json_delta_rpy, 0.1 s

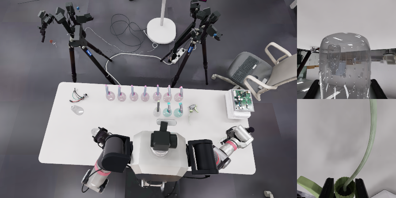R 154 -619 78, 5 -14 -99, 84 54 -3, 28. L 122 468 137, 40 75 -53, -89 46 -1, 66. Camera -6 52 1386, 32 2 -95, 5 -100 0

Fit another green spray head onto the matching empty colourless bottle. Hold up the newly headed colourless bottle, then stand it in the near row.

{"right": {"position": {"x": -0.3, "y": -0.3, "z": 5.9}, "grip": 0.00}, "left": {"position": {"x": -0.3, "y": 0.1, "z": 5.5}, "grip": 0.29}}
